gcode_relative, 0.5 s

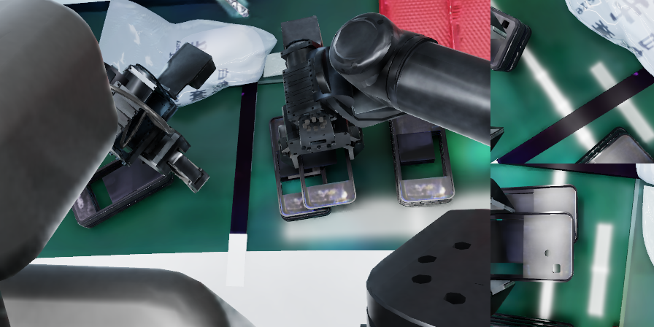R 348 -98 47, 0 1 -100, 17 -99 -1, 73. L 323 118 54, -1 0 -100, -56 -83 1, 93. Camera 4 -192 879, 36 23 -91, 8 -97 -21

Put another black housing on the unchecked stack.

T1 G91 G1 X8.2 Y-69.8 Z-0.6 A0.0 B0.0 C-1.9 S60.1
T2 G91 G1 X0.0 Y0.0 Z0.0 A0.0 B0.0 C0.0 S93.6
